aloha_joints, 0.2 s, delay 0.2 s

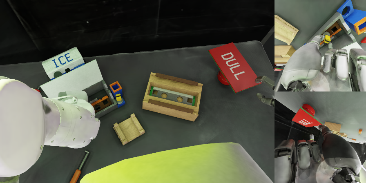R joints -23 -73 90 89 -123 -41 17, 428 -414 137, 64 22 -74, -73 -14 -67, 37, tips -49 -71 200, -47 -117 200, -25 -78 96, -5 -80 91, 14 -87 81. L joints 122 1 -83 101 -21 -32 -32, 471 195 63, 2 19 -98, 92 37 9, 30, tips -47 75 196, -46 113 196, -26 76 99, -5 79 94, 13 84 83. Camera 167 43 784, 44 -7 -90, -16 -99 0
[2.127, 0.015, -1.450, 1.755, -0.372, -0.557, -0.553, 0.32, -0.047, 0.075, 0.196, -0.046, 0.113, 0.196, -0.026, 0.076, 0.099, -0.005, 0.079, 0.094, 0.013, 0.084, 0.083, -0.401, -1.270, 1.574, 1.560, -2.153, -0.718, 0.292, 0.39, -0.049, -0.071, 0.200, -0.047, -0.117, 0.200, -0.025, -0.078, 0.096, -0.005, -0.080, 0.091, 0.014, -0.087, 0.081]

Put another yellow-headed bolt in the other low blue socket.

[2.112, 0.016, -1.454, 1.746, -0.375, -0.565, -0.553, 0.35, -0.047, 0.076, 0.196, -0.046, 0.113, 0.196, -0.026, 0.076, 0.099, -0.005, 0.079, 0.094, 0.013, 0.084, 0.083, -0.401, -1.270, 1.574, 1.560, -2.153, -0.718, 0.292, 0.40, -0.049, -0.072, 0.200, -0.046, -0.116, 0.199, -0.025, -0.078, 0.096, -0.005, -0.080, 0.091, 0.014, -0.087, 0.081]
